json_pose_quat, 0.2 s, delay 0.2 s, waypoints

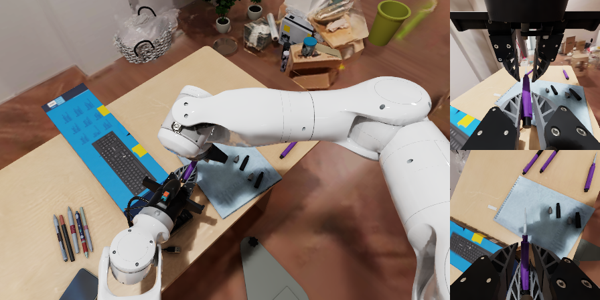R 481 -177 143, 27 -18 -95, -89 -43 -18, 27. L 467 -147 130, 47 -84 -27, -88 -43 -18, 14. Camera 155 2 763, 40 -34 -85, -64 -77 0
{"right": {"position": [0.481, -0.177, 0.143], "rotation": [0.000, 0.828, -0.535, 0.165], "gripper": 0.027}, "left": {"position": [0.467, -0.147, 0.130], "rotation": [0.258, 0.646, -0.466, 0.547], "gripper": 0.014}}

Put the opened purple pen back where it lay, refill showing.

{"right": {"position": [0.480, -0.178, 0.143], "gripper": 0.000}, "left": {"rotation": [0.260, 0.645, -0.466, 0.546], "gripper": 0.000}}
